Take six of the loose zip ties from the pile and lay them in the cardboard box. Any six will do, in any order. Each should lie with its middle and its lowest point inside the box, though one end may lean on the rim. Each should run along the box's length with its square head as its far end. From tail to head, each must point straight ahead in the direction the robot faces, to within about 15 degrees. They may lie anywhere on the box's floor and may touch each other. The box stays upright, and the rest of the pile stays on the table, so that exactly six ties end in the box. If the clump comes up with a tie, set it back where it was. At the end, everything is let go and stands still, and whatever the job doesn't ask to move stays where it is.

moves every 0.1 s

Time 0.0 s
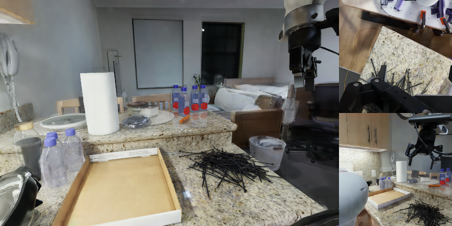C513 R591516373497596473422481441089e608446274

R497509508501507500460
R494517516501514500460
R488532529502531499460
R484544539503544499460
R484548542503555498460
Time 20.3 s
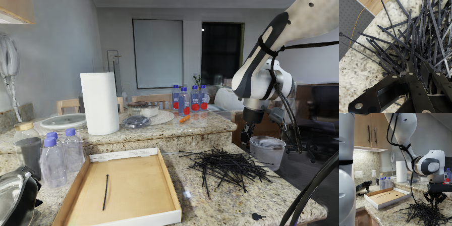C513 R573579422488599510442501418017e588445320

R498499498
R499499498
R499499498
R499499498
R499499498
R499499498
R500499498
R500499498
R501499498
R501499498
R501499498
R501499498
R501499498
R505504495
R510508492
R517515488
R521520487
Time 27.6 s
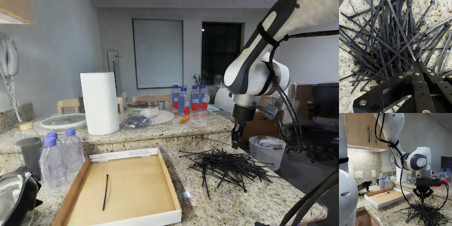C513 R559573410488599508442500418004e587443309

R489498489
R490498490
R493498492
R496498493
R498498493
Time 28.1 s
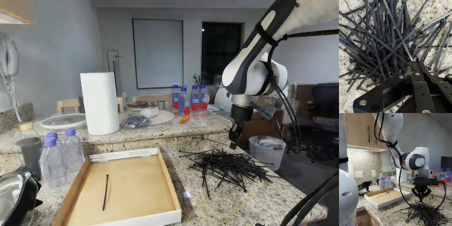C513 R556573409488599508442500418004e586443309

R498498493
R498498493
R498498494
R499499497
hold
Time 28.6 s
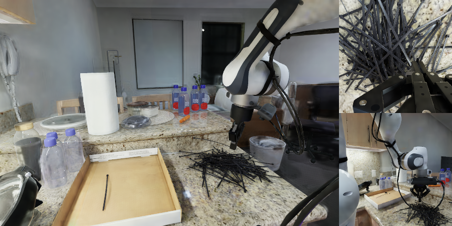C513 R556573407489599508442500419004e587442307

hold
R500501502
R500501502
R500501502
hold
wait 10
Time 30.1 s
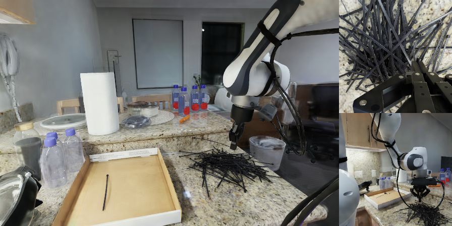C513 R556573407489599510442501419004e587442306

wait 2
R488499497500501500497
R476499491500502500497
R454499482500506500497
R436499474500510500497
R425499468500513500497
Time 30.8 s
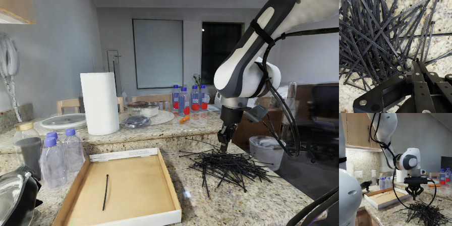C513 R542573403489599510437501422004e585442306

R421499465500515500497
R422498465499518500497
R424498467499519500497
R424499469499520500497
R424501469498521499497
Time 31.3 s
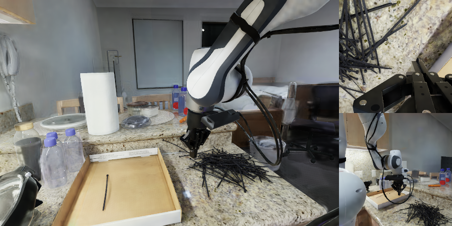C513 R512572390491599513422501438004e580443305

R423502468497521499497
R423502468497521499497
R422502468496520499497
R422502469496520499497
R422504469496518498497
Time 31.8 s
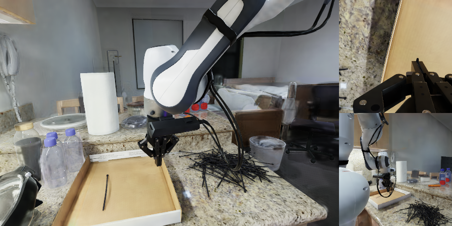C513 R482571377493599514409499458004e571446313

R422506469496516498497
R426520471497513498497
R430532473497509498497
R445547480497506498497
R459555487497504497497
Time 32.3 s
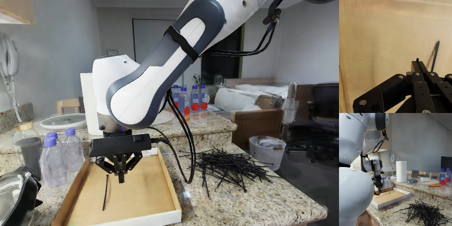C513 R456580366494599514405499470004e558455324

R474554495498503497497
R482549500499502498497
R488536501
R491525501
R494512501
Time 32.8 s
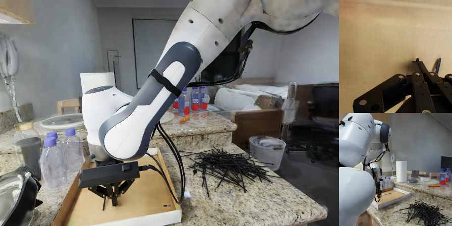C513 R451597365497599512404500471004e548465331

R495503501
R497498500
R498496500
R499496500
R499497500
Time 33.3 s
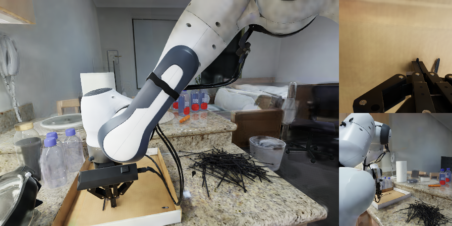C513 R450597365496599512404500471004e547466331

R500497500
R501498499
R502498499
R502498499
R502498500
R502498500
R502498500
R502498500
R502499499
R502499499
R502499499
R502500499
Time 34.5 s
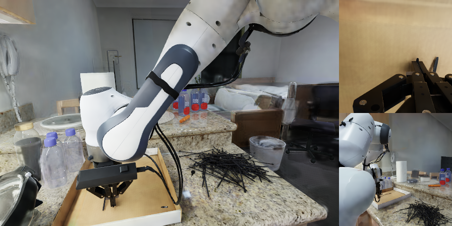C513 R450597365496599513404500471004e547466331

hold
hold
hold
R501500499499500500514
R501500499499500500514
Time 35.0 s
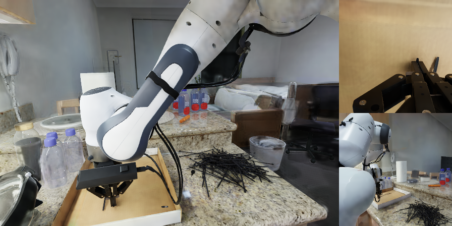C513 R450597365497599513404501472009e547465331

R501487499499500500513
R501475499
R507452503
R513434506
R532434517499493500500
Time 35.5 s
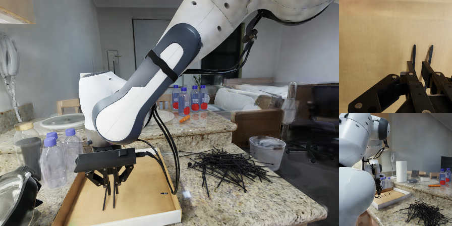C513 R451587366497599512404501473018e550461328

R551443527498489500500
R569466536497485499500
R579485540496483499500
R581497540496481498500
R578502539496479499500
